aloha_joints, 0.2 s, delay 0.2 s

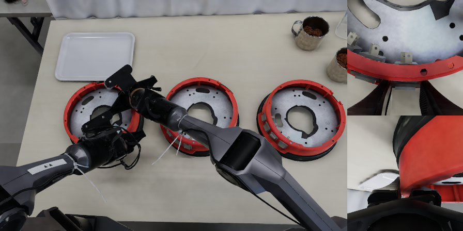R joints 54 147 -121 -20 24 26, 402 224 60, 51 49 -71, -69 72 0, 11. L joints -35 87 -32 29 36 -90, 223 222 62, 25 18 -95, 55 -84 -2, 29. Camera 0 1 853, 38 8 -92, 6 -100 -7
[-0.609, 1.526, -0.554, 0.506, 0.631, -1.577, 0.29, 0.950, 2.573, -2.118, -0.345, 0.428, 0.456, 0.11]

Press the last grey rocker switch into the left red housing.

[-0.654, 1.488, -0.505, 0.509, 0.609, -1.628, 0.33, 0.949, 2.590, -2.124, -0.326, 0.434, 0.433, 0.00]
